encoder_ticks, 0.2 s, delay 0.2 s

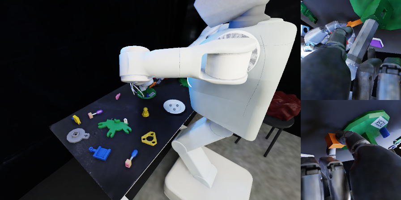R joints 88 -36 -35 81 -70 -21 -14, 512 -104 36, 7 37 -93, -100 8 -5, 10, tips -42 -85 197, -42 -104 197, -26 -76 100, -5 -78 93, 13 -85 83. L joints 91 -30 -30 84 -64 -18 -16, 508 4 94, 2 -51 -86, 100 2 1, 48, tips -47 68 198, -48 127 199, -25 77 99, -4 79 94, 15 84 84. Camera -80 660 622, 51 -60 -62, -77 -64 0
3051,1635,1653,2970,1251,1813,1884,10,-42,-85,197,-42,-104,197,-26,-76,100,-5,-78,93,13,-85,83,3083,1703,1703,3003,1321,1838,1870,48,-47,68,198,-48,127,199,-25,77,99,-4,79,94,15,84,84

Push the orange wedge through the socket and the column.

3051,1635,1653,2970,1251,1812,1884,0,-42,-85,197,-42,-104,197,-26,-76,100,-5,-78,93,13,-85,83,3080,1707,1703,2999,1321,1837,1870,33,-45,73,197,-45,120,198,-25,77,99,-4,79,94,15,84,84
